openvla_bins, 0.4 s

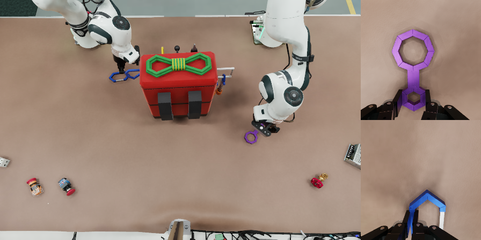R -328 -270 1184, -24 36 90, 16 93 -33, 9. L 399 35 1069, 2 34 94, -72 -65 24, 38. Camera 1039, -2 -33 -94

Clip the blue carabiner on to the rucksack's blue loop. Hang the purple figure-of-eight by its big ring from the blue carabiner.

130 118 88 127 137 140 0 134 113 90 128 128 128 1
